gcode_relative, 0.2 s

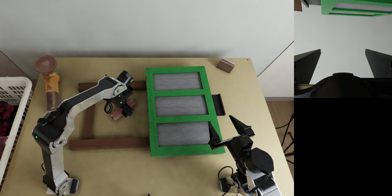R 221 -277 171, 95 28 -14, -28 96 -2, 88. L 341 126 25, 7 -8 -99, 75 66 0, 67. Camera -1 15 810, 45 -1 -89, 0 -100 1

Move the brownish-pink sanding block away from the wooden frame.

T2 G91 G1 X-0.1 Y-0.6 Z1.3 A0.0 B0.0 C0.0 S66.4
